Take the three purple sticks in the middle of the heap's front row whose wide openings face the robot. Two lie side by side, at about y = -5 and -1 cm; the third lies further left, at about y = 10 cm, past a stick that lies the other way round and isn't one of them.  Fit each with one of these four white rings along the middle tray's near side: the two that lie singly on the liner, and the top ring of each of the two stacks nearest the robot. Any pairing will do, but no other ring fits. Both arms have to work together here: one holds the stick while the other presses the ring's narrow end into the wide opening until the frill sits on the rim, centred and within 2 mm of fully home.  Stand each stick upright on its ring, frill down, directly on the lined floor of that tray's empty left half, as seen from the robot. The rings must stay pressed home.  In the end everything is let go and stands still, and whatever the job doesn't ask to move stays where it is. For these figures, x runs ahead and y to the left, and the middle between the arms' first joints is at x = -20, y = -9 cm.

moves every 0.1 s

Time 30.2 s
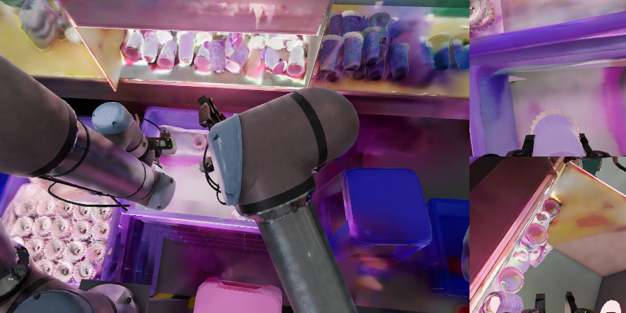C565 R474669372464496593460410481021 L431722337503600498523502597042

R551499554458542537500 L499585501505500511490
R549498549461540535500 L498575499503500505490
R540498537469533528500 L499557500
R532498527476526522500 L499543499
R521498516485518514500 L499529500
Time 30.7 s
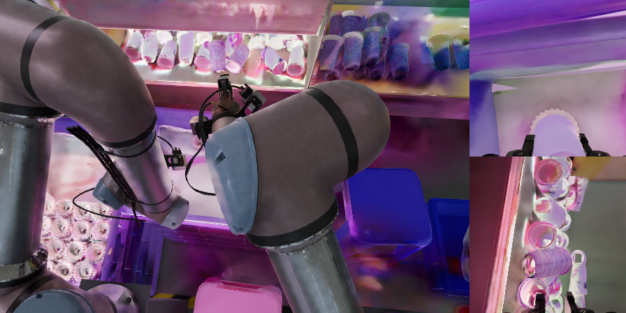C565 R487669386496527596493404526021 L431743336496600501523500597042

R512498509491511508500 L500520500
R507499505495506504500 L500513501
R503500502498503502500 L500509501
L500506501
L500504501
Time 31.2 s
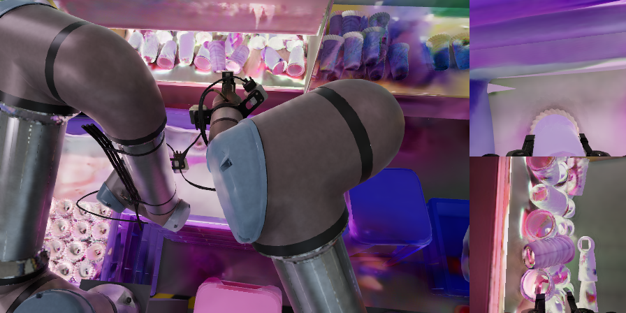C565 R490668388502532595501405532021 L431747336496600501523500597042

L500503501
L500502501
hold
hold
hold
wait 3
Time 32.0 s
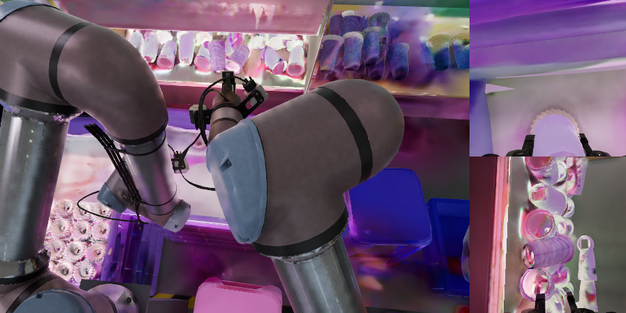C565 R490668388502532595501405532021 L431747337496600501523500597042

L500500500500500500520
L500500500500500500520
L500500500500500500520
L500500500500500500520
L500500500500500500518
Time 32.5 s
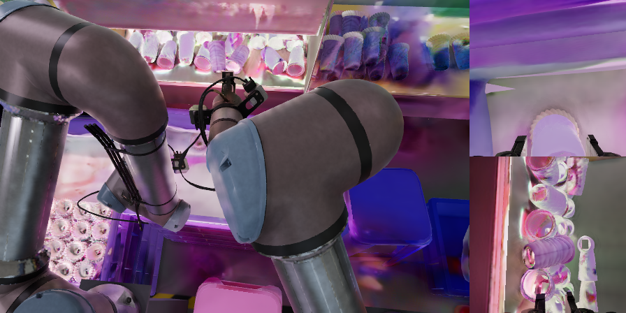C565 R490668388502532595501405532021 L431747337496600501523500597060

hold
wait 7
L500495500
L500490500
L500475501
L500462501
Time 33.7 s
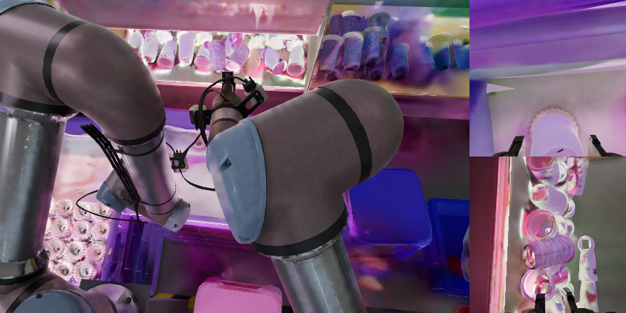C565 R490668388502532595501405532021 L431745337496600501523500597061

L501445501
L501431501
L498418500499500497500
L496410500498500494500
R495500502 L490406500494500482500
